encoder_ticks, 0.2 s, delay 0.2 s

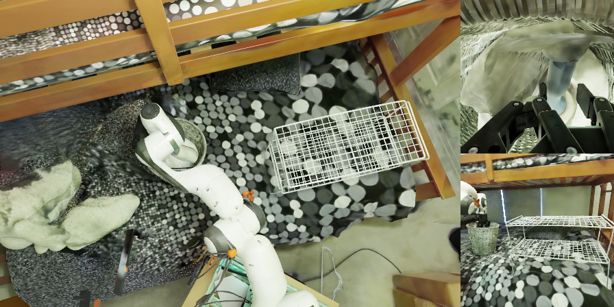R joints 51 62 26 -47 -21 102 136, 698 -348 212, -2 8 -100, 38 -92 -8, 39. Camera 277 -159 1506, 12 -22 -97, -88 -48 0
2624,2749,2344,1515,1815,3209,3599,39

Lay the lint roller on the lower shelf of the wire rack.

2616,2753,2356,1517,1829,3222,3581,0
